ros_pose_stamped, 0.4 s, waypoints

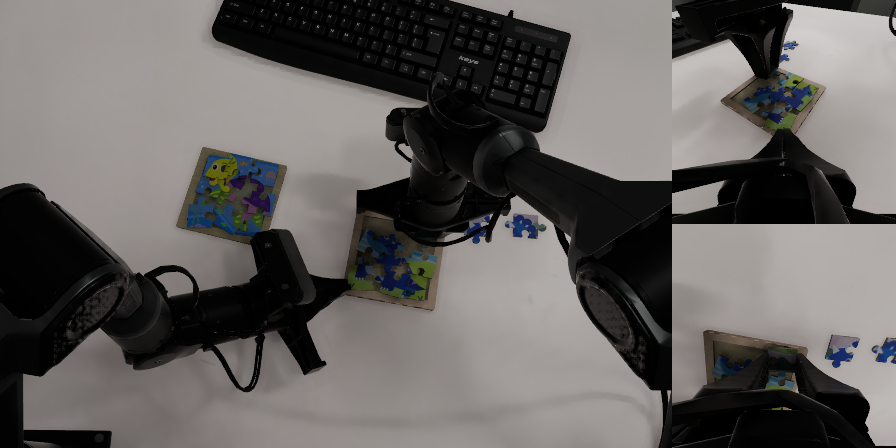R 295 -96 24, -4 0 -100, 1 -100 0, 28. L 219 4 15, 35 -77 -53, -91 -42 0, 0. Camera 7 -9 852, 33 2 -94, 3 -100 -1
right_pose: {position: {x: 0.2946, y: -0.0960, z: 0.0235}, orientation: {x: -1.000, y: -0.005, z: 0.019, w: 0.002}}
right_gripper: {position: 0.0283}
left_pose: {position: {x: 0.2189, y: 0.0044, z: 0.0150}, orientation: {x: 0.737, y: -0.471, z: 0.408, w: 0.263}}
left_gripper: {position: 0.0000}

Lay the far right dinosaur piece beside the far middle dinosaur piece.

right_pose: {position: {x: 0.2965, y: -0.0950, z: 0.0379}, orientation: {x: -1.000, y: -0.005, z: 0.016, w: 0.001}}
right_gripper: {position: 0.0265}
left_pose: {position: {x: 0.2180, y: 0.0063, z: 0.0115}, orientation: {x: 0.744, y: -0.473, z: 0.396, w: 0.258}}
